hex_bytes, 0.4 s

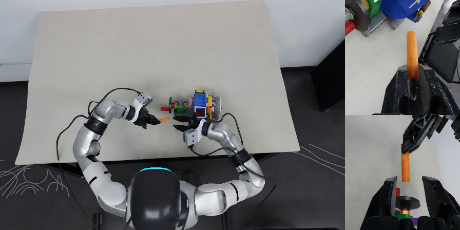R 7 884 289, -89 32 32, -4 -76 65, 29. L -64 896 297, 76 65 -5, 45 -58 -68, 11. Camera 1051, -1 94 34, 100 1 0

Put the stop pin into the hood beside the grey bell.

800800800800800800A498078047FE8047EE804FFF
